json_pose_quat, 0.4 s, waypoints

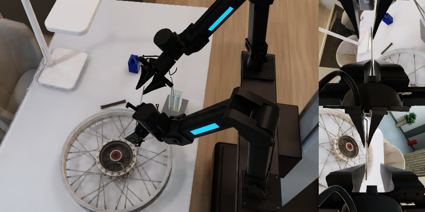R 398 -10 306, 55 70 -46, 64 0 77, 26. L 400 53 289, 55 -66 -51, -67 1 -74, 2. Camera 246 607 1218, 8 -52 -85, -99 -15 0
{"right": {"position": [0.398, -0.010, 0.306], "rotation": [0.035, 0.481, 0.705, 0.520], "gripper": 0.026}, "left": {"position": [0.400, 0.053, 0.289], "rotation": [0.038, -0.501, 0.709, -0.495], "gripper": 0.002}}

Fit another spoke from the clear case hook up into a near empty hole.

{"right": {"position": [0.374, -0.048, 0.319], "rotation": [0.056, 0.417, 0.760, 0.496]}, "left": {"position": [0.403, 0.072, 0.288], "rotation": [0.053, -0.499, 0.722, -0.477], "gripper": 0.000}}
